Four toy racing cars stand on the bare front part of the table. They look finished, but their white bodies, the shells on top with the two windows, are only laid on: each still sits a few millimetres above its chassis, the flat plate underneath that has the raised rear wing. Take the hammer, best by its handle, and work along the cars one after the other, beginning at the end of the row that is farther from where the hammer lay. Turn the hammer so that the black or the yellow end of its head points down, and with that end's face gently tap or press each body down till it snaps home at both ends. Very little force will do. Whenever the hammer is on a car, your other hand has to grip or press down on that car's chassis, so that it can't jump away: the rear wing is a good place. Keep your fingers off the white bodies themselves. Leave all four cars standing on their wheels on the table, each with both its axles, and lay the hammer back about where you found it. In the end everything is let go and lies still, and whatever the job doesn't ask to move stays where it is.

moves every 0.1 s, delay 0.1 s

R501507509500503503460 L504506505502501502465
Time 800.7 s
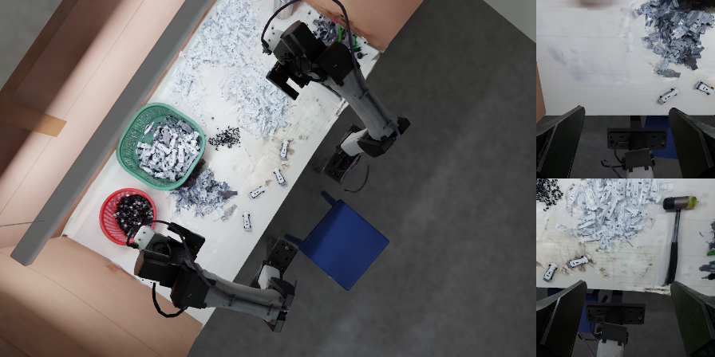C587 R520751328462589526554499584087 L442749210460587527555500583087

R502513518499506505460 L507511510504502504465
R509521524497512505473 L518517512506505505478
R512519524497516507500 L526514514508507508500
R510512516498514507500 L523507513509506508500
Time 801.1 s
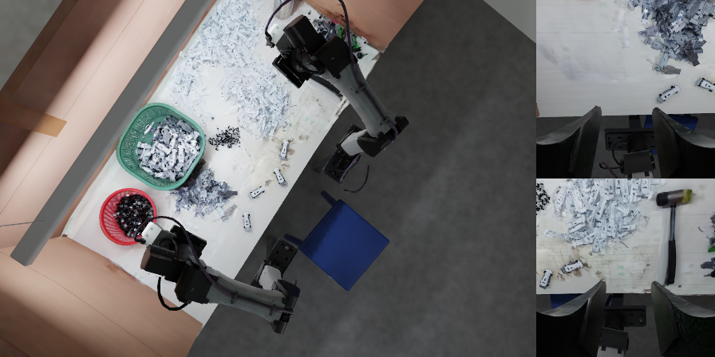C587 R523758334466590526562501579046 L446757211462588528558499582053

R509508513498515507500 L523508514509509508500
R508507511497515507500 L523513515509512507500
R510510511496516506500 L527519514508515506500
R512512511496518504500 L529518514508517506500
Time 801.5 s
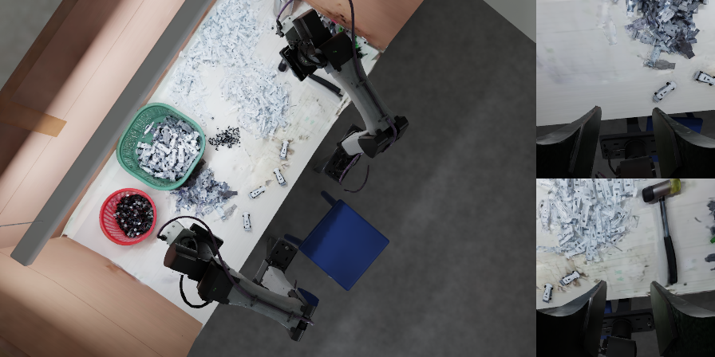C587 R528764340469591528574504568045 L456763213461586534564498577053

R512512510496518503500 L528518514509519507500
R512512510497518502500 L528518514509520507500
R514514511496521501500 L528520513510522507500
R515516512495523501500 L528520514511524508500
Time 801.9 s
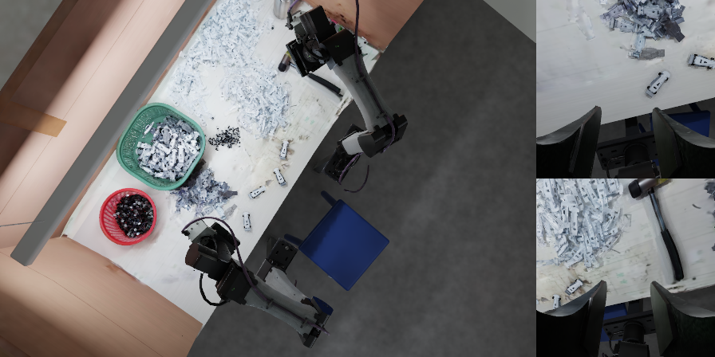C587 R532770344473592529585509552045 L468774214466582545577497564053

R512513510496520501500 L522515513510521507500
R512515511495522501500 L521515513510523507500
R512518511493524501500 L520516512511524508500
R514521512491527500500 L522522511512527508500
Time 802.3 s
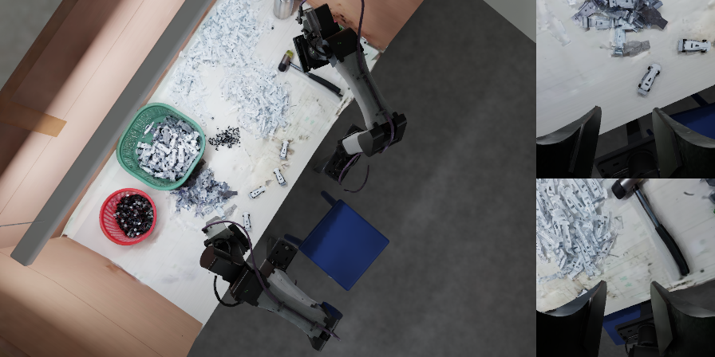C587 R535773346477593530593511536045 L474781215471579555586496551053

R514523512490529500500 L523522511513529509500
R512523510490529500500 L519520512513530510500
R512522508490530500500 L517519513514532510500
R511521507491530500500 L512520512514529510500
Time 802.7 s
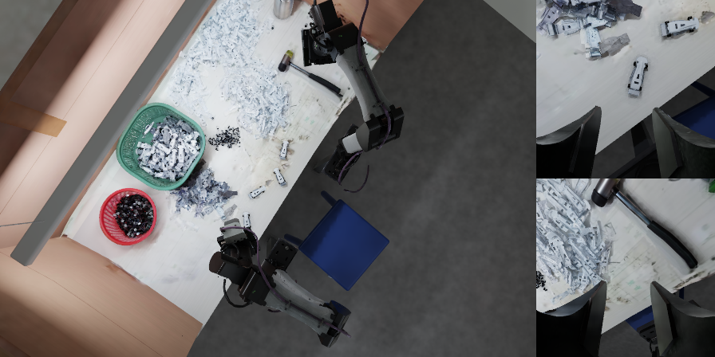C587 R538779350484595527599514510045 L482791215481573566595498530053

R511520506490531500500 L509523511513527510500
R511519505490530500500 L507527510511521508500
R511519505490530500500 L504530509509514506500
R511519501489530499500 L505528506507508502500
